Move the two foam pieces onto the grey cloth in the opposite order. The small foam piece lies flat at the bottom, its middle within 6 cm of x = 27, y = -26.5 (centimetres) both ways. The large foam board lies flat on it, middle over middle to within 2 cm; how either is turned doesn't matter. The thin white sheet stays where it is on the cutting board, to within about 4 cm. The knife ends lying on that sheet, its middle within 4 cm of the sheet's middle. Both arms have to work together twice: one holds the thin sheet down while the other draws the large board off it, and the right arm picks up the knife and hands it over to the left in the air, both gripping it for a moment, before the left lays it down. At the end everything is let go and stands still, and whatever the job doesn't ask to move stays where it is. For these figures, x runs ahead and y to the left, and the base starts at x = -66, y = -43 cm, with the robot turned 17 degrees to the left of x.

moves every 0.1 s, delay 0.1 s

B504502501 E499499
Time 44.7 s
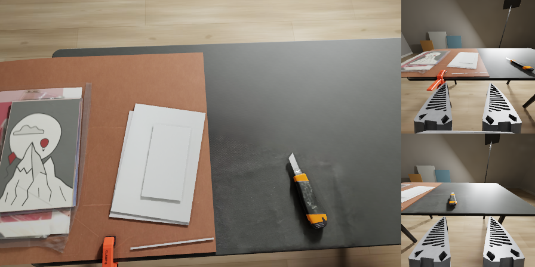C572 R601675216495545589600499506119e599652059 L484676208495546589600501505119e483651051 E500527

B509504500
B514506499
B518508499
B520508498
B521509498
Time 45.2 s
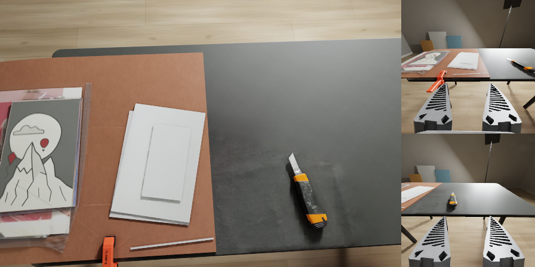C572 R600675219495545589600499506119e598652061 L483676210495546589600501505119e482651053 E500527

B521509498
B521509498
B521509498
B521509498
B521509498
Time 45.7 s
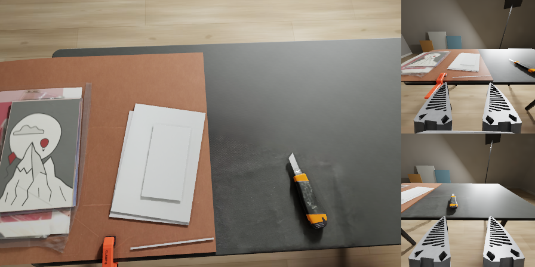C572 R597675224495545589600499506119e595652067 L481676216496546589600501504119e479651059 E500527

B521509498
B521509498
B521509498
B521509498
B521509498
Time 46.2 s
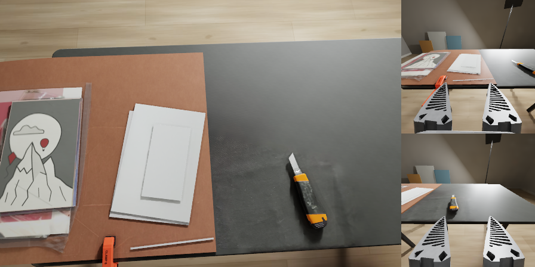C572 R595675229496545589600499505119e593652072 L479676222496546589600501504119e476651065 E500527

B521509497
B521509498
B521509498
B521509498
B520509498
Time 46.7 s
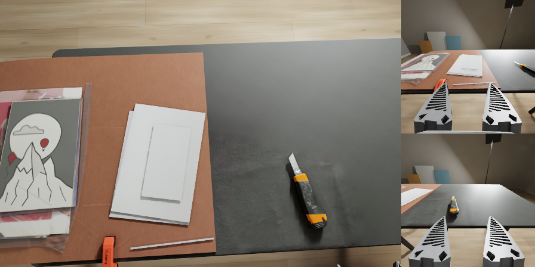C572 R593675234496545589600499505119e590652077 L477676227496546589600501504119e473651071 E500527

B520509498
B520509497
B521509497
B521509498
B521509498
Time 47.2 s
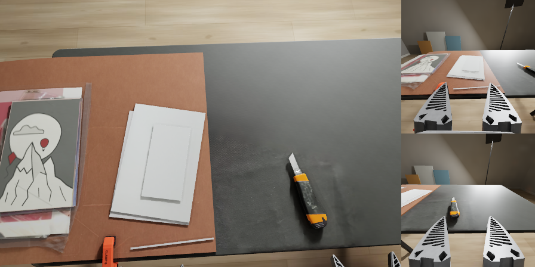C572 R592675239497545589600499504119e587652082 L475676233497546589600501503119e471651076 E500527

B521509498
B521509498
B521509498
B521509498
B521509498
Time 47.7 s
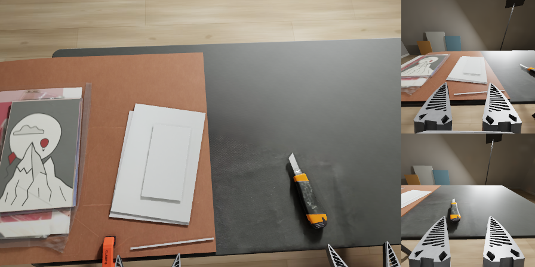C572 R589675244497545589600499504119e584652087 L473676239497546589600501503119e468651082 E500527

B521509498
B521509497
B521509497
B521509498
B521509498
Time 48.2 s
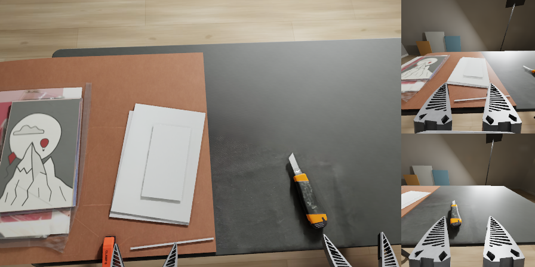C572 R588675250498545590600499503119e582652093 L471676244498546589600501502119e465651088 E500527

B521509498
B521509498
B521509497
B521509498
B521509498
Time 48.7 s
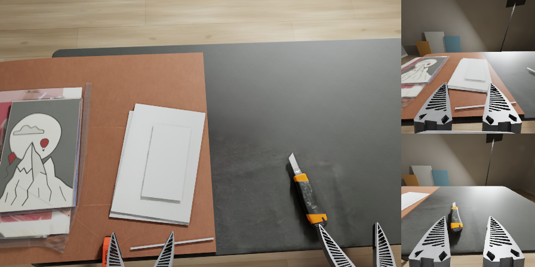C572 R586675255498545590600499503119e579652098 L469676250498546589600501502119e463651094 E500527

B521509498
B521509498
B521509497
B521509497
B521509497
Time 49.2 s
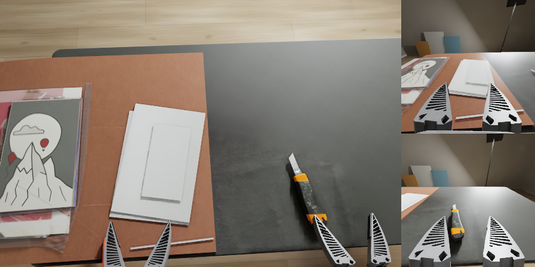C572 R584675260498545590600499503119e577652103 L467676256499546589600501501119e460651099 E500527

B521509498
B521509498
B521509498
B521509498
B521509498
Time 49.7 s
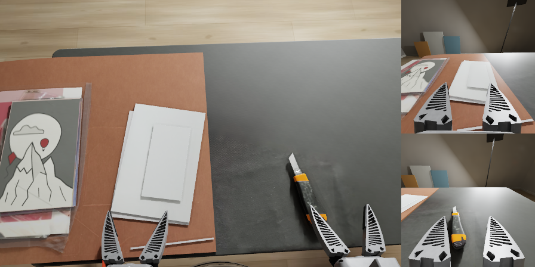C572 R582675265499545590600499502119e574652108 L465676262499546589600501501119e457651105 E500527

B521509498
B521509497
B521509497
B520509498
B520509498
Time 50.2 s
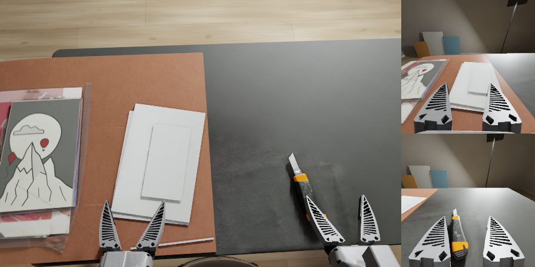C572 R580675271499545590600499502119e571652114 L463676268499546589600501500119e455651111 E500527

B520509498
B521509498
B521510498
B521510498
B521510497
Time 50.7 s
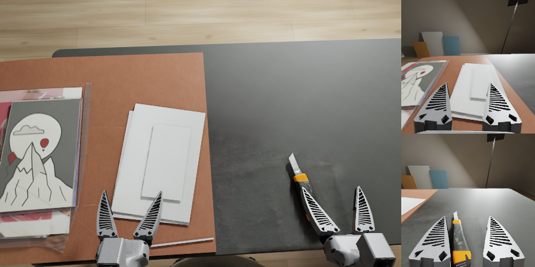C572 R578675276500545590600499501119e569652119 L462676273500546589600501500119e452651117 E500527

B521509497
B521509498
B521509498
B521509498
B521509498
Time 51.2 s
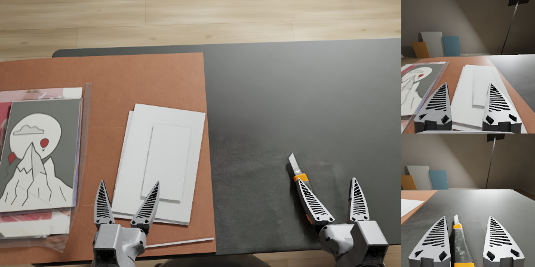C572 R577675281500545590600499501119e566652124 L460676279500546589600501499119e450651123 E500527

B521509498
B521509498
B521509498
B521509497
B521509497
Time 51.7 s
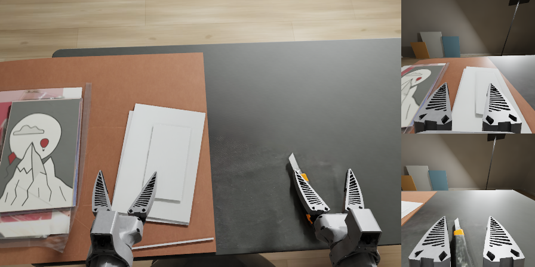C572 R575675286500545590600499500119e564652130 L458676285501546589600501499119e447651129 E500527

B521509498
B521509498
B521509498
B521509498
B521509498
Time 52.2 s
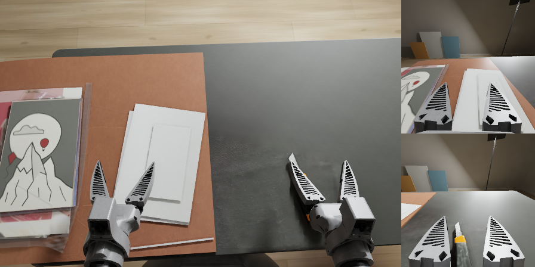C572 R573675292501545590600499500119e561652135 L456676291501546589600501498119e445651135 E500527

B521509498
B521509498
B520509497
B520509497
B520509498
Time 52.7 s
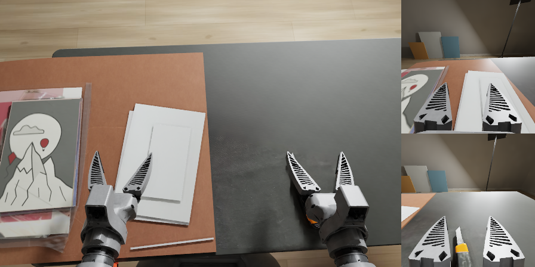C572 R572675297501545590600499499119e559652140 L455676297502546589600501498119e442651140 E500527

B521509498
B521510498
B521510498
B521510498
B521509497
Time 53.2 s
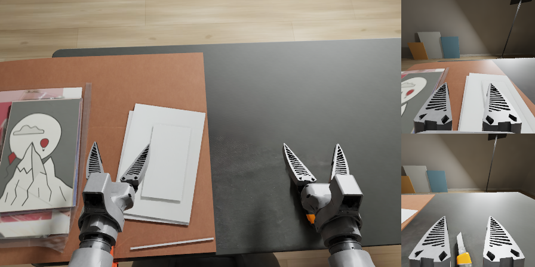C572 R570675302502545590600499499119e557652146 L453676303502546589600501497119e440651146 E500527

B521509497
B521509498
B521509498
B521509498
B521509498
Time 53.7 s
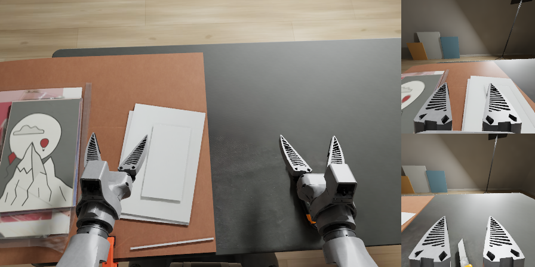C572 R568675308502545590600499498119e554652151 L451676308502546589600501497119e438651152 E500527

B521509498
B521509497
B521509497
B521509498
B521509498
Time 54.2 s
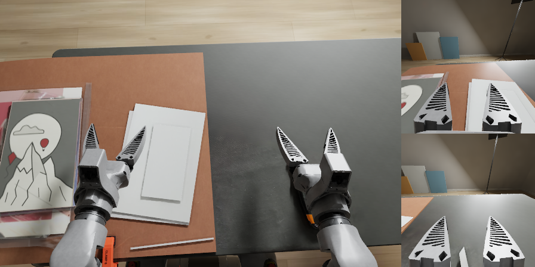C572 R567675313503545590600499498119e552652156 L450676314503546589600501496119e435651158 E500527

B521509498
B521509498
B520510498
B520510497
B516508498
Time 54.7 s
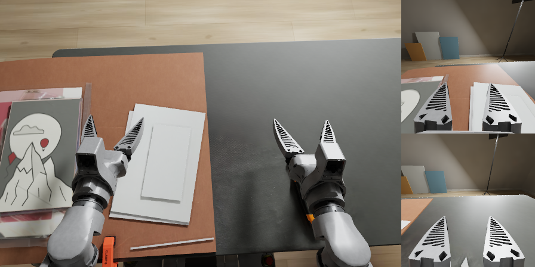C572 R565675318503545589600499497119e550652161 L448676320503546589600501496119e433651164 E500527

B511505499
B507503499
B504502499
hold
hold
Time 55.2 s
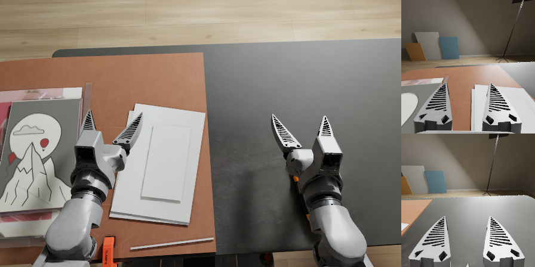C572 R564675320503545589600499497119e548652164 L448676322503546589600501496119e430651166 E500527

hold
R492501497 L500500493499504501495
R483502494498500500500 L499500486498508502495
R471504490496500500500 L497502477496511503485
R467504488496500500500 L497503472495514503488
R475502491 L496503479497510502495
R476504490497501500500 L493502481497509503490
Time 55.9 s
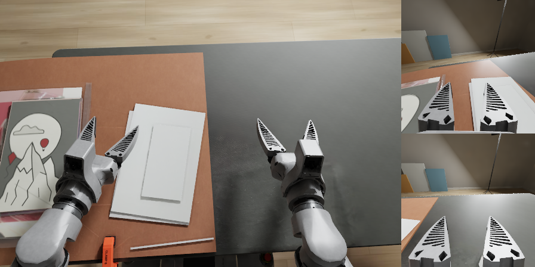C572 R553676317503548588600499497119e542651162 L447675313517550585598504478100e419649163 E500527

R471505488496501500500 L498502477496512503489
R469504489496500501500 L495501479496511503494
R471504489496500500500 L494502478496511503490
R468504488496500500500 L495502476496512503489
R471502490 L494502480497510503494
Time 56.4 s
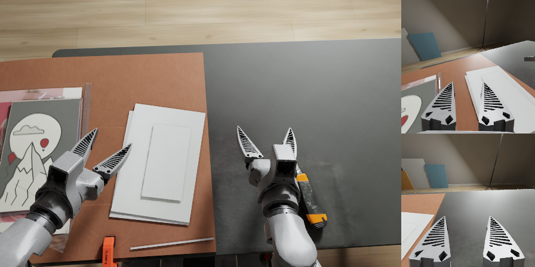C572 R538678312503553585600499497119e534649161 L447676303532556576591505458076e405644159 E500527

R472503489497500500500e489497497 L495501480497511503489
R468505487496501500500e488496498 L497499477497513503489
R470503489496500500500 L494499481497510503495
R470502490496500500500 L494500481497511503490
R466502489496500501500 L496500477496513503490
